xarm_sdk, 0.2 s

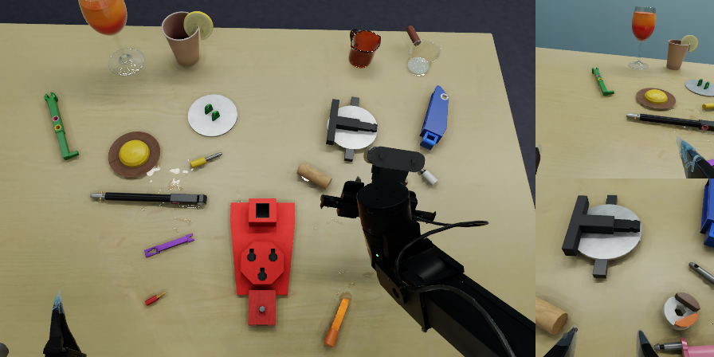R 452 -181 89, 81 -5 -58, -14 -98 -11, 34. L 249 314 141, 99 7 -9, 8 -99 7, 88. Camera 158 -11 746, 42 0 -91, -1 -100 0
right.set_servo_cartesian([452.3, -180.8, 88.6, -169.4, -53.7, -16.7])
right.set_gripper_position(334)
left.set_servo_cartesian([248.8, 313.5, 140.5, 142.6, -83.7, 41.9])
left.set_gripper_position(850)

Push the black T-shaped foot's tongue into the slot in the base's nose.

right.set_servo_cartesian([479.8, -164.8, 82.3, -173.4, -50.3, -14.6])
right.set_gripper_position(329)
